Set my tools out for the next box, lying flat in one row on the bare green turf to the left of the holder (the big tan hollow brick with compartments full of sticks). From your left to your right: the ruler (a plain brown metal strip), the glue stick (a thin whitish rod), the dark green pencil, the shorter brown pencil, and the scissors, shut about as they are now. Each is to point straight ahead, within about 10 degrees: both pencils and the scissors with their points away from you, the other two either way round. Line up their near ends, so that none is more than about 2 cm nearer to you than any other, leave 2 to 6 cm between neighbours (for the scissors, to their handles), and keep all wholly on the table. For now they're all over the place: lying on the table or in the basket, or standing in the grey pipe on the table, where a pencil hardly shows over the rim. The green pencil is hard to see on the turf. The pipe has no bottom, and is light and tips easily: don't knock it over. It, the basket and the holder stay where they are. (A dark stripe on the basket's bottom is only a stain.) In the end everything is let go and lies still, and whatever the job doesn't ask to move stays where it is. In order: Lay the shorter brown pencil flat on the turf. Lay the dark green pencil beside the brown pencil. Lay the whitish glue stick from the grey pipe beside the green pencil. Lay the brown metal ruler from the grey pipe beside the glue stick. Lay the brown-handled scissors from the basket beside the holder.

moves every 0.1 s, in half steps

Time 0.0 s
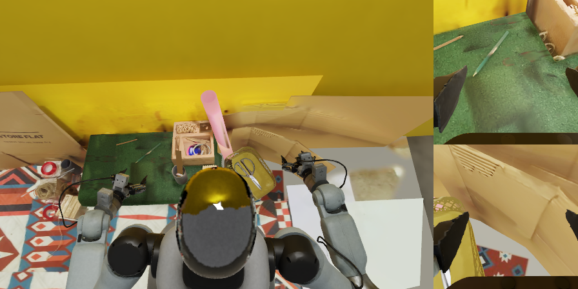C568 R585773352481559578597499524092e614726203 L417773328523559578596501471093e406718180

L488512521489510505492
L476526542479520512492
L462526559476526518487e348472619
L463530555476526518490e356444627
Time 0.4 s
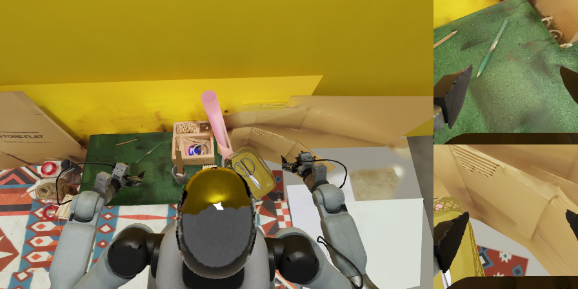C568 R585773352481559578597499524092e614726203 L415777334528569566591502459084e386717194

L457532554476524520487
L459534552478524520491
L461530553480524522487e415414641
L461532551480524524491e428398646
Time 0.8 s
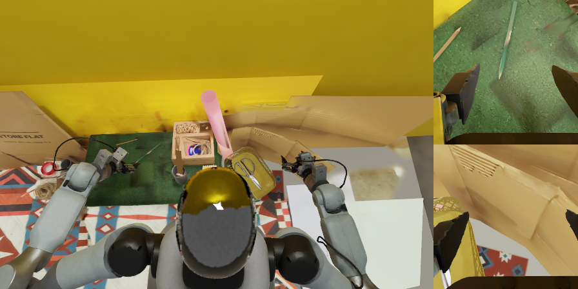C568 R585773352481559578597499524092e614726203 L408783345528582549581507442070e365703221

L461534551481524526487
L459536548482524524491
L461532549484524525487
L457530552485524527491
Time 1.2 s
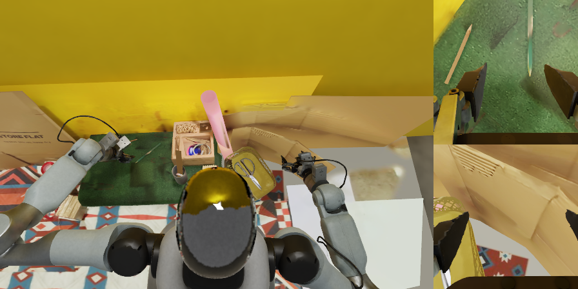C568 R585773352481559578597499524092e614726203 L401789357519593532565513425054e359683254

L459532548487526527487
L459532548487526529491
L471520527492514517494
L478516526497512516491
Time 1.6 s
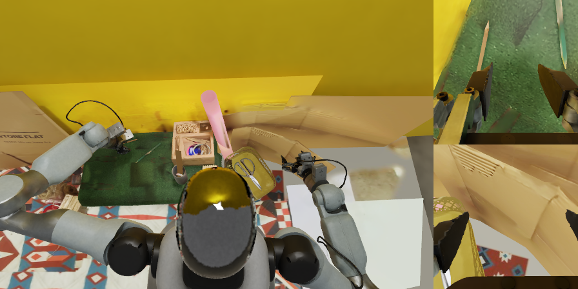C568 R585773352481559578597499524092e614726203 L395794365508597524550517415043e363672275

L476522526494514518492
L479518532494516518494
L482512518497508510500e522476544
L485510513497508508493e521478536
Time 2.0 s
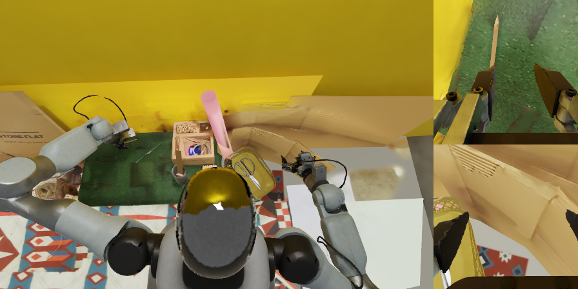C568 R585773352481559578597499524092e614726203 L392797369501598521541518411036e367668286

L485508515499508510493
L486506519499508510495
L489510511499506508500
L489506511499506506500
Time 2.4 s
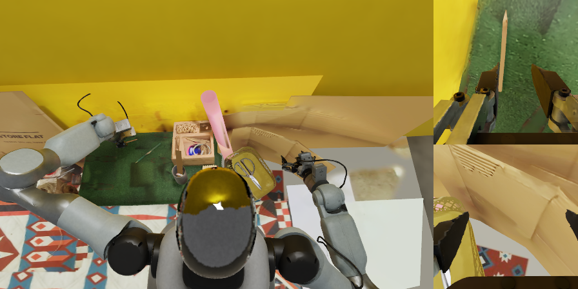C568 R585773352481559578597499524092e614726203 L390799372497598521535520409031e370666291

L491506509499506506500e518486526
L491506509497506506500e522484528
L491504511499506506500
L491502509
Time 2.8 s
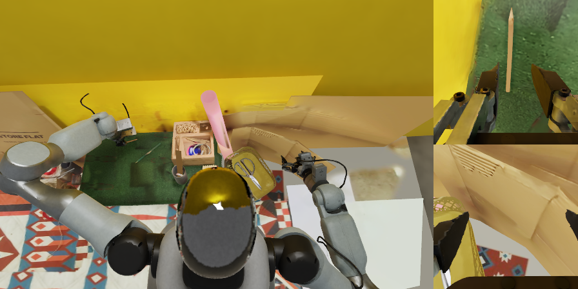C568 R585773352481559578597499524092e614726203 L389799374494598520531521407031e373665295

L496504500
Le505494507
Le505494507
L498498502
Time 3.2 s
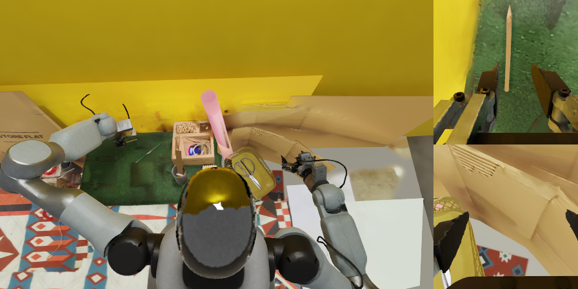C568 R585773352481559578597499524092e614726203 L389800374494598520530521407031e374664296

L498498504
L498498504
hold
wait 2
L500504504500500500494
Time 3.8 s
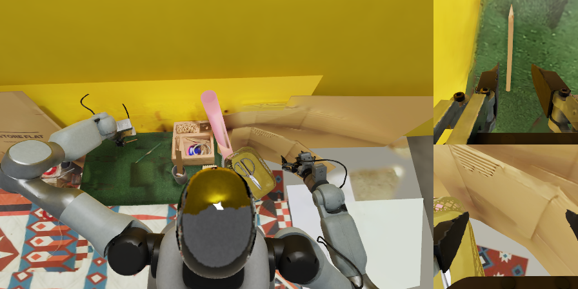C568 R585773352481559578597499524092e614726203 L389800374494598520530521407030e374664296

L499508506500500500494
L500512504498500500495
L500510502
L500510504500500500495
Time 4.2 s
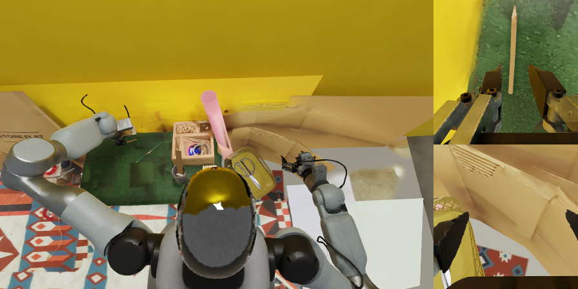C568 R585773352481559578597499524092e614726203 L388802375494598520530521407025e375665298

L500512502500500500495
L500514502e512498517
L502508504e513494515
L498508502
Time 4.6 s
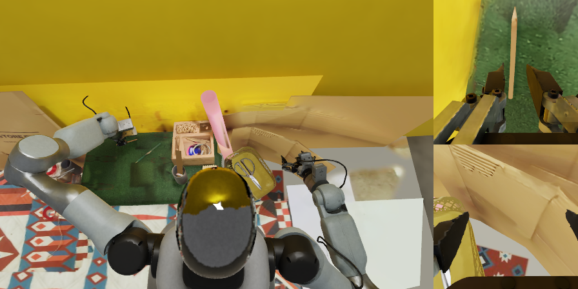C568 R585773352481559578597499524092e614726203 L389803376494598519530520407021e377665300

L498510504
L498516502
L500510500
L500510500
